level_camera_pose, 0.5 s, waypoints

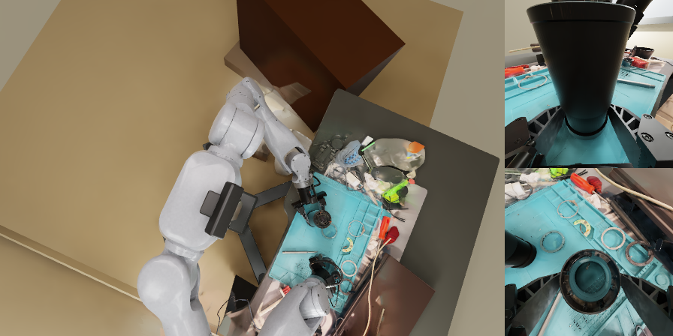R 275 970 -196, 46 86 19, 38 0 -92, 76. L 254 1017 -18, 35 38 -86, -92 -1 -38, 59. Camera 1039, 0 98 19, 100 0 0
R569743201546586519538500408076 L564754246535538414408499462059

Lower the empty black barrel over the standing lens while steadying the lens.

R568731203546587519539500408060 L564754246535538414408499462045
